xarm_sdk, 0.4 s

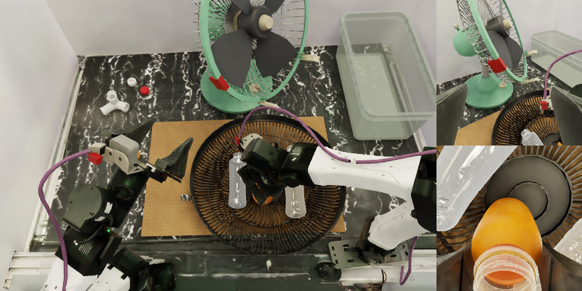R 183 -60 76, 37 23 -90, 52 -86 -1, 58. L 199 150 377, 76 -59 27, -61 -79 0, 87. Camera -171 63 942, 50 -1 -86, -11 -99 -5
right.set_servo_cartesian([182.9, -59.6, 76.0, -179.7, -26.0, 30.9])
right.set_gripper_position(565)
left.set_servo_cartesian([198.9, 149.6, 377.0, 0.8, -74.1, 141.4])
left.set_gripper_position(850)

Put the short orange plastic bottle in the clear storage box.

right.set_servo_cartesian([182.4, -61.5, 118.5, -180.0, -25.6, 31.0])
right.set_gripper_position(175)
left.set_servo_cartesian([198.8, 149.6, 377.2, 0.8, -74.0, 141.4])
